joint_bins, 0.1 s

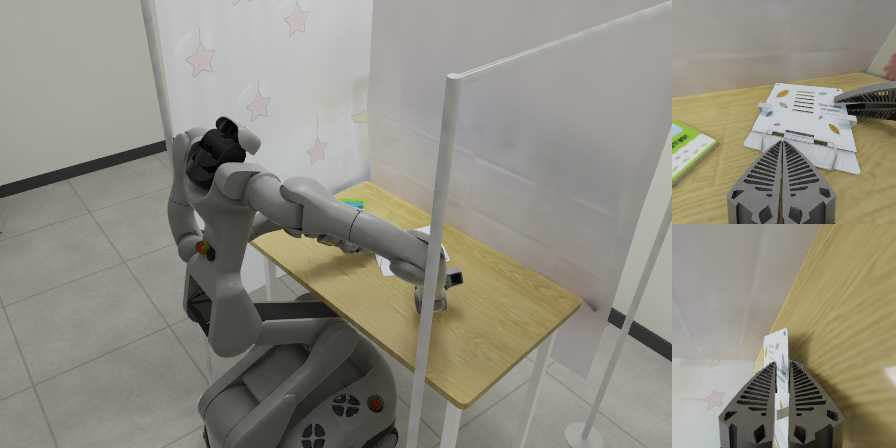R joints 14 -66 -140 -98 147 5 34, 565 -149 34, 64 69 -35, -5 -42 -91, 22. L joints 95 -4 26 -133 10 55 7, 490 18 18, 81 -18 -56, -22 -98 0, 0. Camera -561 -1200 1218, 48 67 -56, 81 -59 0

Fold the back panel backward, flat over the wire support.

128 125 127 127 127 126 128 50 128 128 128 128 128 128 128 0
